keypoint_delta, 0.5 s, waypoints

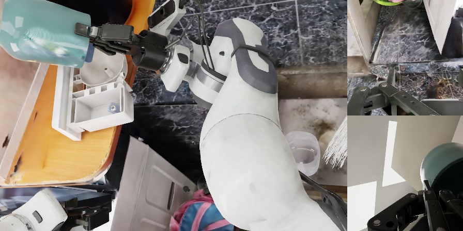R -335 374 418, -63 -78 -5, -74 58 34, 5. L -448 629 161, 8 89 45, -98 -2 19, 88. Camera 1218, -33 83 46, 93 37 0

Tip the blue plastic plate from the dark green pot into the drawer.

R494506502513492500519484497
